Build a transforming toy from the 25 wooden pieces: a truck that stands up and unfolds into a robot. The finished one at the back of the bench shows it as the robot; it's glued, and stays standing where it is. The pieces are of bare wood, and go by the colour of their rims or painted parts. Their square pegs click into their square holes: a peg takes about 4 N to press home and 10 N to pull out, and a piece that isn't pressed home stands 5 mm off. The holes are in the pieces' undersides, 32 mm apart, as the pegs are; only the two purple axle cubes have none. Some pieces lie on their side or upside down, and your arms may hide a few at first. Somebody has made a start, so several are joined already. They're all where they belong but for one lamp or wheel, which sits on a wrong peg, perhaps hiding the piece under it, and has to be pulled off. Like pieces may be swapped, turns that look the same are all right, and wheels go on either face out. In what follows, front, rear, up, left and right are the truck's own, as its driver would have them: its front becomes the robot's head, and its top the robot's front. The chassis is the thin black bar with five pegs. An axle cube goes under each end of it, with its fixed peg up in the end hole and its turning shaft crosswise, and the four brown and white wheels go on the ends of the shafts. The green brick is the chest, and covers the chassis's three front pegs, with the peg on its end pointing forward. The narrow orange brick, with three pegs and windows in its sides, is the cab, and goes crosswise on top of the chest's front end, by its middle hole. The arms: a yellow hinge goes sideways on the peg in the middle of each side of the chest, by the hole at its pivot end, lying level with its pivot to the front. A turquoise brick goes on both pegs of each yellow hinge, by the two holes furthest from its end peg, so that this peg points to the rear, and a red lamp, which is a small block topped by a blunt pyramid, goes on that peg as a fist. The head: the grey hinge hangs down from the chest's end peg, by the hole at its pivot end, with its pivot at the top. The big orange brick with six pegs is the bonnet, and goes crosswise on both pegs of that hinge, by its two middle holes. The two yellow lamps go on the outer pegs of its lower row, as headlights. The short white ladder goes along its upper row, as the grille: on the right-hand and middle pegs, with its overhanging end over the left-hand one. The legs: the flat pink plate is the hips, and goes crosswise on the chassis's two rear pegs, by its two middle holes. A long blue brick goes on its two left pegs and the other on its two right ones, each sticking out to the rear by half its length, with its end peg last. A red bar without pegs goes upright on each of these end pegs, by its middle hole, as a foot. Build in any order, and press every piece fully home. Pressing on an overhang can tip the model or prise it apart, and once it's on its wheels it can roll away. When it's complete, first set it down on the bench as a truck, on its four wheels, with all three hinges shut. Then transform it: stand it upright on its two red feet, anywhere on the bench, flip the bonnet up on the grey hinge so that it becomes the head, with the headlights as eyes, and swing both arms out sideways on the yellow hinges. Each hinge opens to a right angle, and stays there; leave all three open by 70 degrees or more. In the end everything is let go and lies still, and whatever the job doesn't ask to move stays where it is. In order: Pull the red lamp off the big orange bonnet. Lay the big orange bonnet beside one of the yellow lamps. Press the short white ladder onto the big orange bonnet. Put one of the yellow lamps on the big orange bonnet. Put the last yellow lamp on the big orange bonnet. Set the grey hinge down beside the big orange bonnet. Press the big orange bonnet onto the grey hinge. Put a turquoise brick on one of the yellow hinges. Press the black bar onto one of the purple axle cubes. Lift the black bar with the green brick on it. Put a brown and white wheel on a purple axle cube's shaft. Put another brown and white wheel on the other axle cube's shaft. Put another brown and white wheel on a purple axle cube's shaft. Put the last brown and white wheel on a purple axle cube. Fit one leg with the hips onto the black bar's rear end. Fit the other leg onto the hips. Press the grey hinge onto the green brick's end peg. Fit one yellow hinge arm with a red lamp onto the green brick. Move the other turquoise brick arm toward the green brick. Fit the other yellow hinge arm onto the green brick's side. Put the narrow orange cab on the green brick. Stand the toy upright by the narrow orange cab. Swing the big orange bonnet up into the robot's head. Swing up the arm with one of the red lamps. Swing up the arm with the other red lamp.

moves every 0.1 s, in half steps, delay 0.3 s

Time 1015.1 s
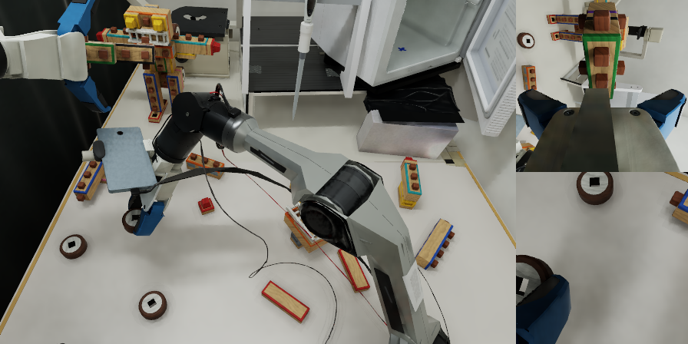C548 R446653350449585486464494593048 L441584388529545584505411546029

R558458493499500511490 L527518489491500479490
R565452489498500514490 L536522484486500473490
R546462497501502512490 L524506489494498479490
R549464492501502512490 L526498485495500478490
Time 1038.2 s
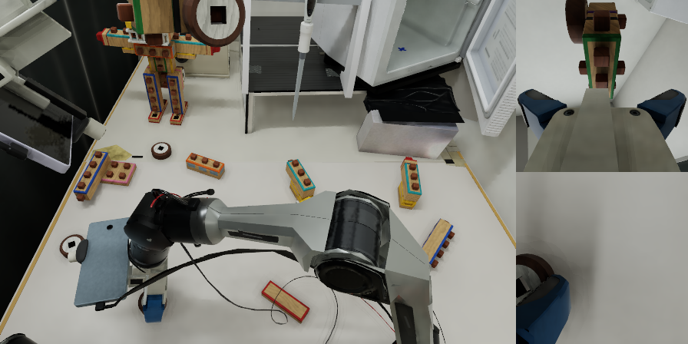C548 R458672319477597499486497599048 L478520334579464550460531586029

R537442563500506510490
R526456543499504508490
R532462541499504506490
R540462545501504507490
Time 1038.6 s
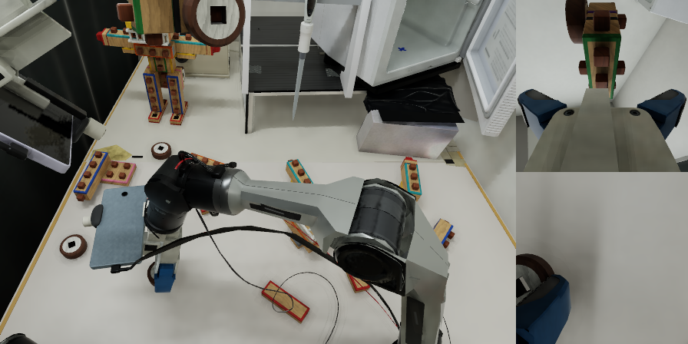C548 R462664330473596502489495599048 L478520334579464550460531586029

R545456551500504510490
R535464538501504507490
R537464537501502507490
R545462538501500507490
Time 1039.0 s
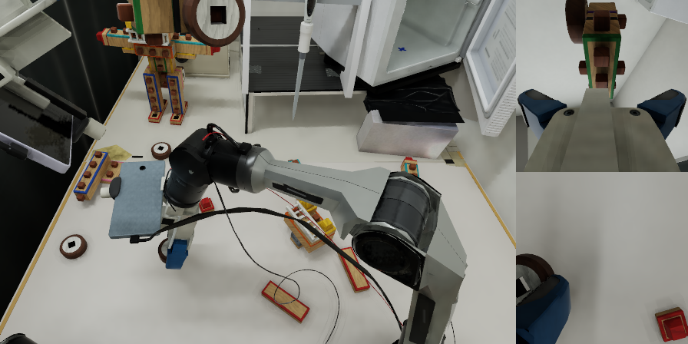C548 R466658339469595504491493599048 L478520334579464550460531586029

R555456544502498509490
R542466533502500506490
R543464529503498508490 L490510516500492503490
R551462529505496509490 L478520530498486504490
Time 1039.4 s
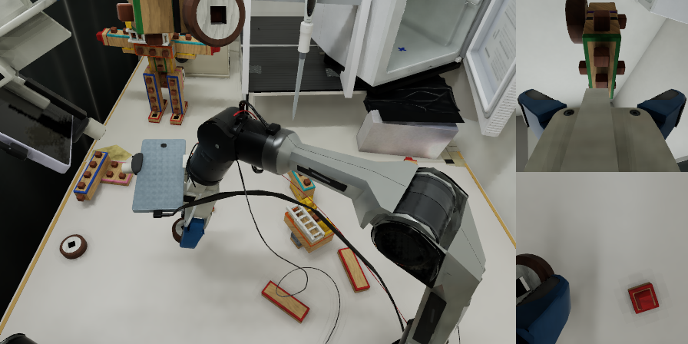C548 R473652347465593506493491599048 L478520334579464550460531586029

R562454533507492509490 L469528542498480507490
R545464525506494508490 L475522533498484504490
R547462521507492509490 L473530534498484507490
R554460521510490510490 L467538542496482508490
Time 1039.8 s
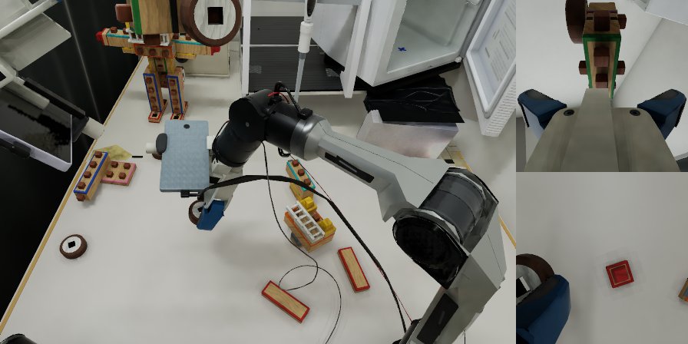C548 R480647353461592509492487599048 L476521336577465553456531584029

R563452525513488510490 L458546551495478509490
R545462518509492508490 L472532532497486505490
R547460514512490509490 L484540531494490505490
R554458511515488509490 L489550534491492507490
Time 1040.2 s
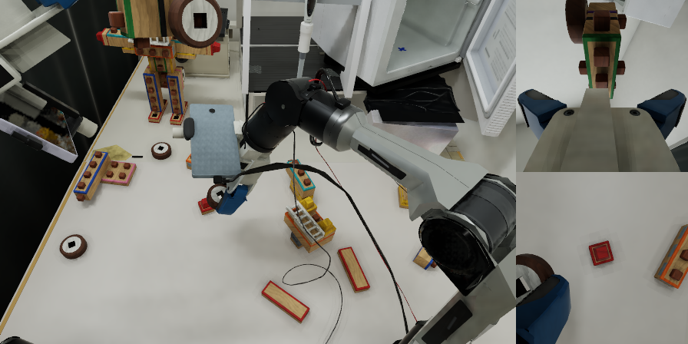C548 R489641359457589512489481598048 L471527345572470563446532578029

R564452513520484510490 L489562541489492509490
R562448515523482510490 L492570545487494510490
R559448510526482510490 L496576544486496511490
R553450506526482510490 L500574538486498508490
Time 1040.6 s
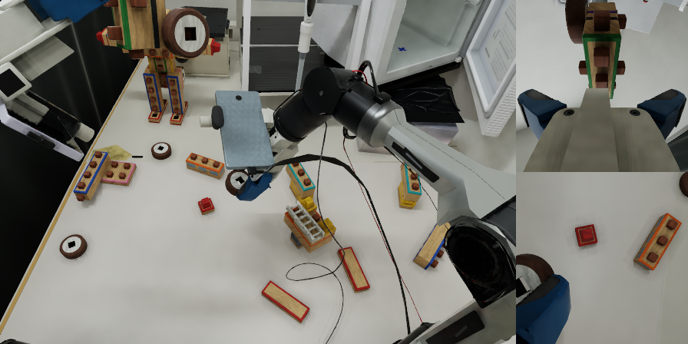C548 R498635363453587517484473595048 L467535352568475569439533572029

R545452503527482509490 L504576538485500507490
R541452501528482506490 L507584541482502506490
R536454497529484505490 L505584539482502506490
R529458495529484505490 L506586536481504505490
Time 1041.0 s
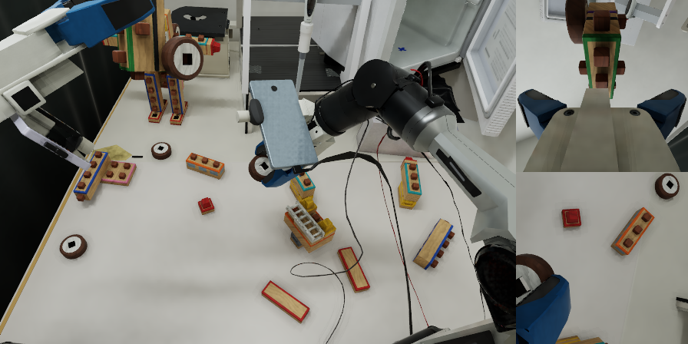C548 R509628366447581524478459588048 L466546358566484573434534567029

R523460494529482505490 L508586532481504505490
R518462494528482503490 L508584529481506505490
R510466490528480503490 L509584524480506503490
R500470484527478502490 L510586520480506503490
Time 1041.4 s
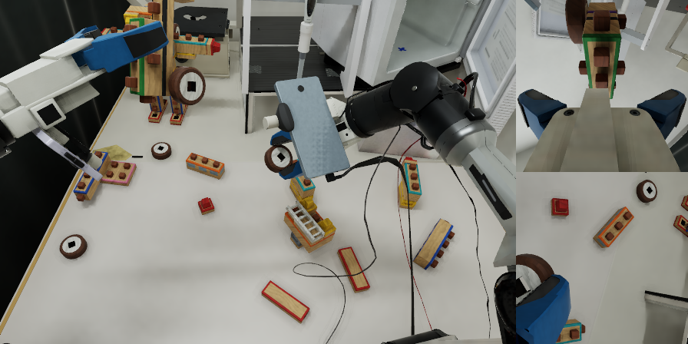C548 R515622367444577531472447580048 L466558363566493574433537564029

R495472484527478502490 L511586517481508502490
R485478481524476501490 L516588513480510503490
R476482479522474503490 L517588509478510502490
R470486475521472504490 L521586504479512499490
